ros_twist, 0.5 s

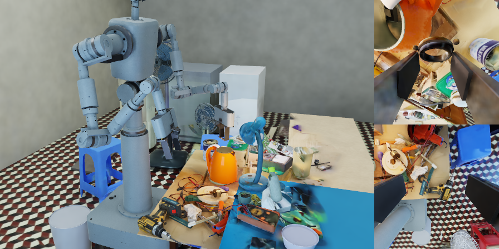R 383 -407 393, 25 2 -97, -2 -100 -3, 88. L 458 191 244, 2 5 -100, -74 67 2, 45. Camera 913 -1675 1017, -32 88 -34, 94 34 0

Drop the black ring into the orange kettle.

right_twist: {linear: {x: 0.000, y: 0.000, z: 0.000}, angular: {x: 0.00, y: 0.00, z: 0.00}}
right_gripper: {position: 0.088}
left_twist: {linear: {x: 0.013, y: -0.022, z: 0.009}, angular: {x: -0.01, y: 0.00, z: 0.00}}
left_gripper: {position: 0.038}
